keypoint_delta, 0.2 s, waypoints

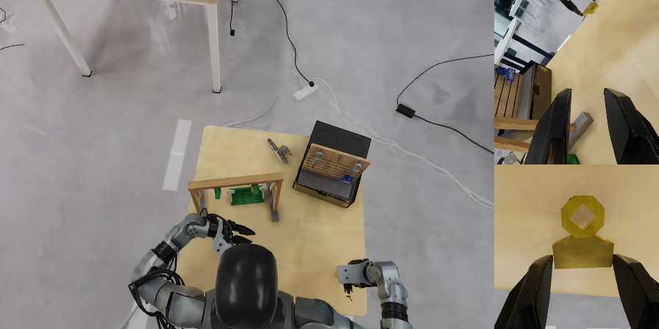R 347 1021 96, -18 98 8, -2 -8 100, 43. L 28 928 188, 93 35 -14, -36 71 -61, 25. Camera 1073, 2 91 42, 100 -2 0

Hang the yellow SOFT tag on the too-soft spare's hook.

R490499503488494552490500465 L500494502498506507497510497
